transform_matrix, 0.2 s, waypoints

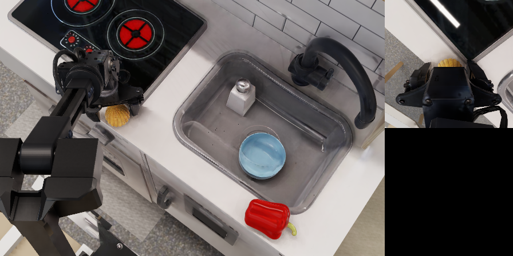R 231 174 25, 1 1 -100, 74 -67 0, 53. Camera 70 -106 763, 27 21 -94, 61 -79 0
matrix: 0.672 0.741 0.011 0.231 0.741 -0.672 0.011 0.174 0.015 0.001 -1.000 0.025; gripper: 0.053

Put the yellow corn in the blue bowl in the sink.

matrix: 0.684 0.730 -0.002 0.232 0.730 -0.684 0.004 0.174 0.002 -0.004 -1.000 0.024; gripper: 0.015
